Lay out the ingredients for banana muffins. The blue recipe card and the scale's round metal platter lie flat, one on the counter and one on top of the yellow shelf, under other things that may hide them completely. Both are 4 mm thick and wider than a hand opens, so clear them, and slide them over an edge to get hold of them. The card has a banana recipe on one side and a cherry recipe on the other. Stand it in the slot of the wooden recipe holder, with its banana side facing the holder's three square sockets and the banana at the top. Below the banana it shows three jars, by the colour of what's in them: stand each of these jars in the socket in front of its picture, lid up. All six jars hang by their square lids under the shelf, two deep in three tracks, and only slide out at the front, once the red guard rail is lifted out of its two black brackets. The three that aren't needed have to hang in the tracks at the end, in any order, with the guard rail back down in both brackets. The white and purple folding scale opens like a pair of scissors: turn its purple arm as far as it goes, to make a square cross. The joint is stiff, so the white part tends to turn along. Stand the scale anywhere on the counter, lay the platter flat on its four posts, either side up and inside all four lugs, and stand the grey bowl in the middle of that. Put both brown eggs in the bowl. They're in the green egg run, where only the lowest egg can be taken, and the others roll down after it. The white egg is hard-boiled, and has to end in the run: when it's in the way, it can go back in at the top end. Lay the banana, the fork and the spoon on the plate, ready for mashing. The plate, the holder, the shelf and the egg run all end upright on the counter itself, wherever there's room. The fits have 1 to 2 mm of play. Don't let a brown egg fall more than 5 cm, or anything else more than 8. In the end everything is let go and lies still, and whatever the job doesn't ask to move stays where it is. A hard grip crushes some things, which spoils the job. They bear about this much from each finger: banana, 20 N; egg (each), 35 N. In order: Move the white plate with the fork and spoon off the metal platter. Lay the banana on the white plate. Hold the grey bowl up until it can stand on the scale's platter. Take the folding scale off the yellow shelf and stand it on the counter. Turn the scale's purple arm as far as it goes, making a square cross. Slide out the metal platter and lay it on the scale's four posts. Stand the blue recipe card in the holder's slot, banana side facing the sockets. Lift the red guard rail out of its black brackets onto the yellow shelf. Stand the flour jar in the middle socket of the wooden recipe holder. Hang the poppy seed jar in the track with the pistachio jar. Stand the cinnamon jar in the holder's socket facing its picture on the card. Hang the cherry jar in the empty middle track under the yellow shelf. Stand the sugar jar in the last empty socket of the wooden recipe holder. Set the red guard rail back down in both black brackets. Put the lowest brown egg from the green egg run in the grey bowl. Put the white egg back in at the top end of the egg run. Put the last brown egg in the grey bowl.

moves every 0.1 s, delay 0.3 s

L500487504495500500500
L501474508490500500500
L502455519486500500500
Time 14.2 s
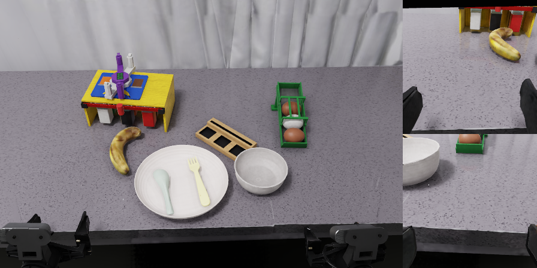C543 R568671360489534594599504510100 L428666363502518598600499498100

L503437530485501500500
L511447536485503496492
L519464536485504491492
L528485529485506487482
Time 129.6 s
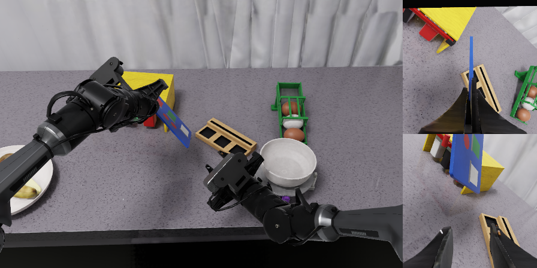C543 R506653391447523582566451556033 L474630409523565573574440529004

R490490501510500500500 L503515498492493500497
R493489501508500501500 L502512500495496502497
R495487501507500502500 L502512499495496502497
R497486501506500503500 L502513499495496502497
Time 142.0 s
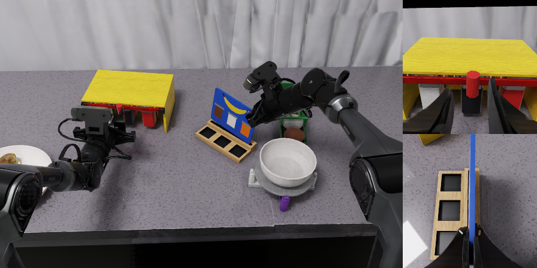C543 R530653428449575542566504575004 L446655433511513599599500489037

R500503500500501497497
R499503501500501497497
R499503501499500497497
R499503502499500496497
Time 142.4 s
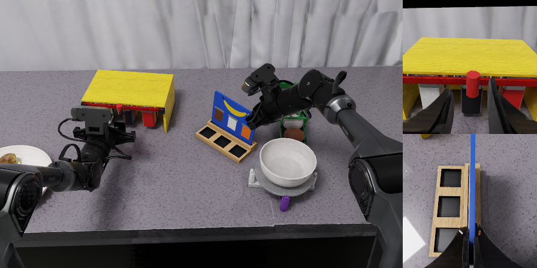C543 R530654428450576542566502575004 L446655433511513599599500489037

R498504502498500496497
R498504502498500496497
R498505502498500497497
R498506503498500497497
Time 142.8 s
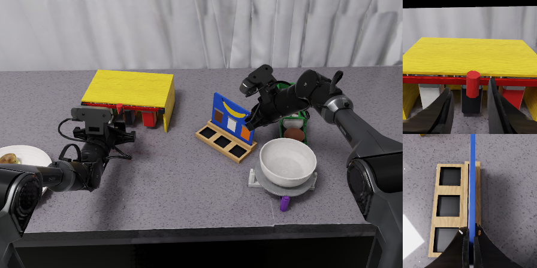C543 R530655428452578541567501575004 L446655433511513599599500489037

R499504502
R500502501
R500502501
R500502501
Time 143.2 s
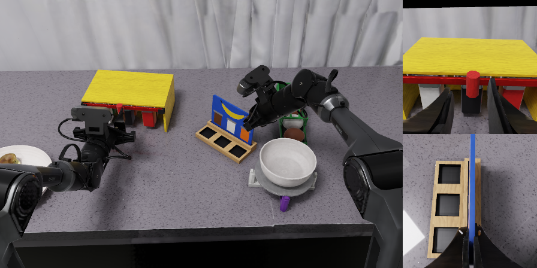C543 R529656429454580539567502574004 L446655433511513599599500489037

R500502501
R500502501
R500502501
R501502500
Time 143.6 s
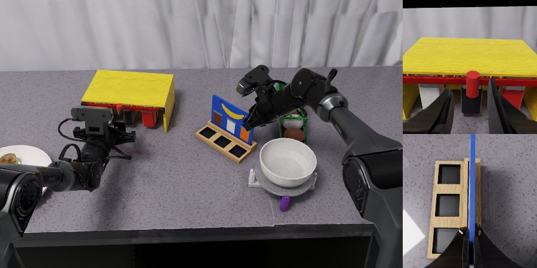C543 R529656429454580539567502574004 L446655433511513599599500489037

hold
hold
hold
L501500508
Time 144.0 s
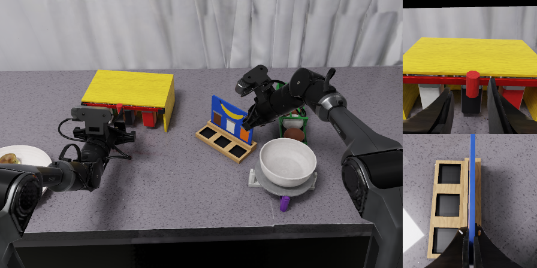C543 R529656429455580539567501575004 L446655433511513599599500489037

L503500514
L503501516
L502502511
L501502509500500500494
L501501508500500500494
L501500509
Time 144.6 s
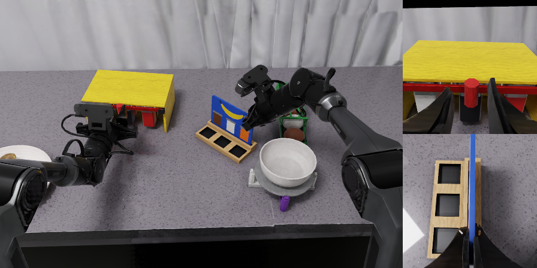C543 R529656429455580539566501575004 L447655437511512599599500489037

L501499507
L500499507
L500499507
L500499507
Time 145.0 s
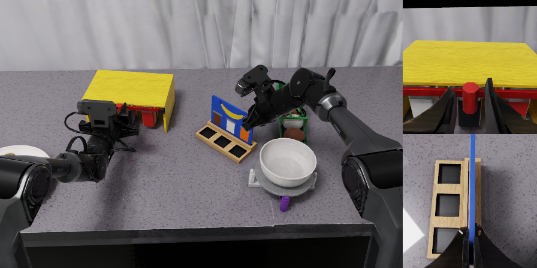C543 R529656429455580539566501575004 L448655440511512599599500489032

L499499504
L499499502
L498498500
L498497500
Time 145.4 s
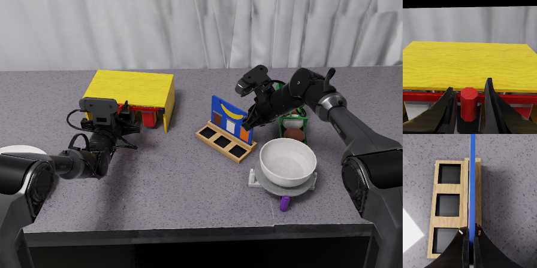C543 R529656429455580539566501575004 L448656442511512599599500489032

L498497500
L498497500
L498497500
L498497500
L499497500
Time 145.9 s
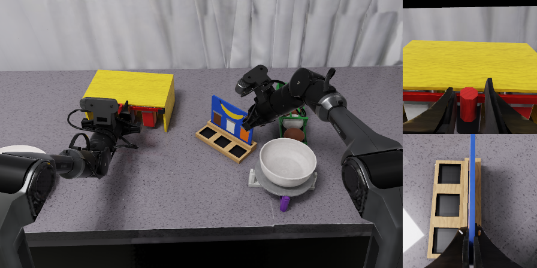C543 R529656429455580539566501575004 L448656442511513599599500489032

L500497499
L499497499
L499497500
L500499500
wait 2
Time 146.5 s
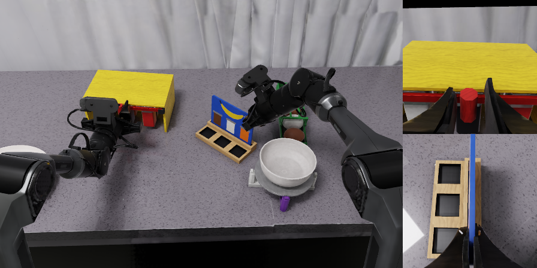C543 R529656429455580539566501575004 L448656442511512599599500489032

L500500500500500500469
L500500500500500500469
L500500500500500500484
L500500500500500500487
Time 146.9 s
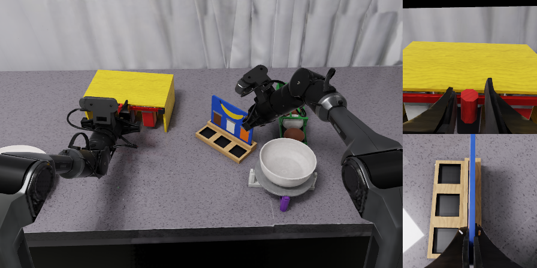C543 R529656429455580539566501575004 L448656442511512599599500489017

L501500500500501500487
L501500500500500500487
L501495500
L500491500
L500487500
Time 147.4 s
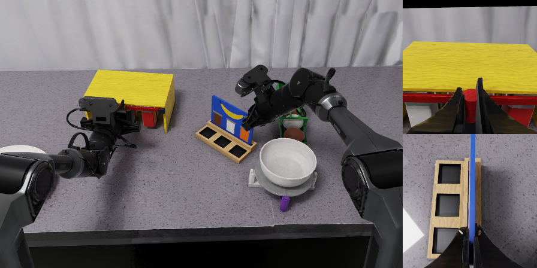C543 R529656429455580539566501575004 L448656442511512599599500489015

L499484499
L499480499
L499478499
L499484500
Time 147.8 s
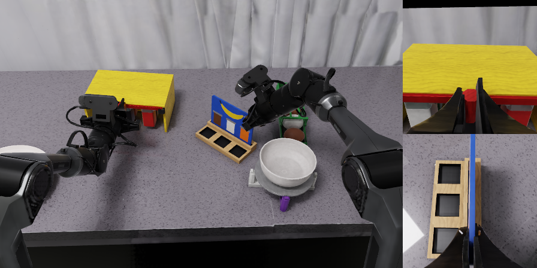C543 R529656429455580539566501575004 L448653442511513599599500489015

L499492500
L499497509498500500490
L500499517496500500490
L500500515496500500490
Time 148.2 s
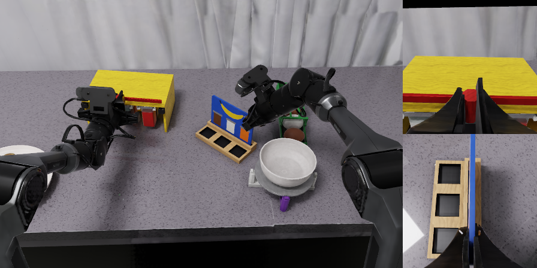C543 R529656429455580539566501575004 L448648442511512599599500489015

L500504515495500501490
L499506515495499501490
L499505516495499501490
L499505511497499500490
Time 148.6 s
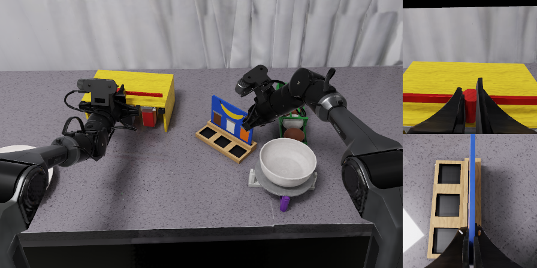C543 R529656429455580539566501575004 L449646446511515598599499488015

L498507508
L498509506498499499490
L498509505
L498509504
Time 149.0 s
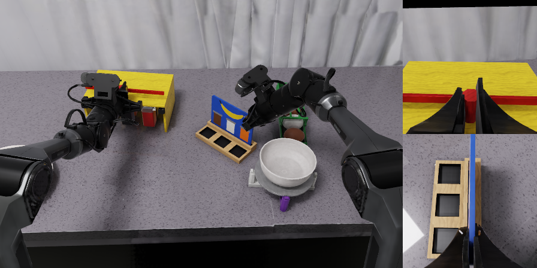C543 R529656429455580539566501575004 L449647450512519598599500488015

L498509503
L498509502
L498505502
L498503501
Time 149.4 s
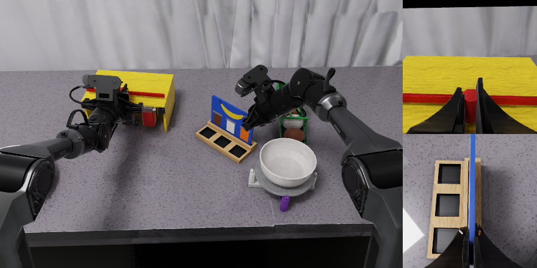C543 R529656429455580539566501575004 L449650451511521597599500488015

L498502500
L498502500
L498502500
L498502500
